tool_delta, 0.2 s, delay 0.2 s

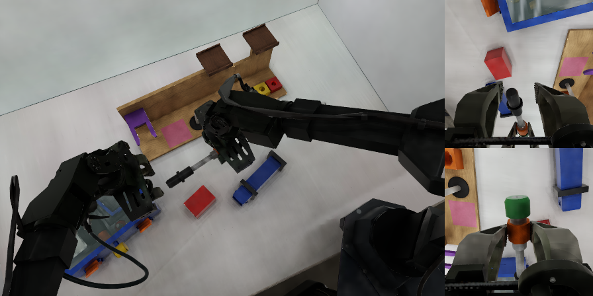R -10 607 223, -8 100 6, 54 9 -83, 26. L -149 590 142, 25 96 15, -46 -2 89, 42. Camera 763, -1 94 35, 100 1 0

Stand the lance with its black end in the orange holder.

R511476489528497471474 L500504495478504529506
